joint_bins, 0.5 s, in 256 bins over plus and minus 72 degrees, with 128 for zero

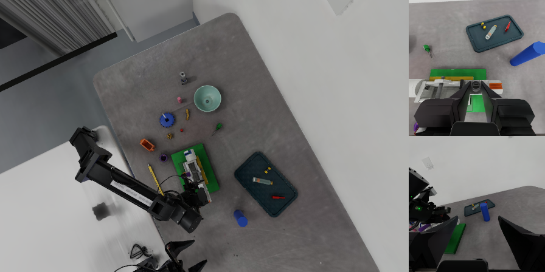R joints 0 0 8 -11 -6 16, 238 -297 179, 99 6 -12, 3 -96 -27, 86. L joints -59 134 126 -58 -27 -47, 353 -122 119, 57 -7 -82, -12 -99 0, 20. Camera 413 -17 936, 5 10 -99, 88 -47 0

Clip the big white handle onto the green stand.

128 128 128 128 128 128 255 124 119 104 151 118 129 0
